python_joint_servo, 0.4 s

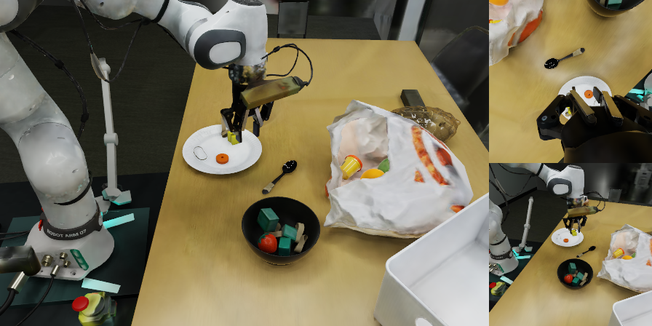R joints 25 -15 -6 -142 -2 129 -94, 426 145 118, 1 0 -100, -91 -41 -1, 48. Camera 322 -704 752, 9 76 -65, 99 -11 1
arm.servo_j([0.433, -0.257, -0.096, -2.470, -0.041, 2.251, -1.640])
arm.gripper.move(0.048)

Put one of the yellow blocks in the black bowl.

arm.servo_j([0.518, -0.097, 0.029, -2.397, -0.012, 2.329, -1.430])
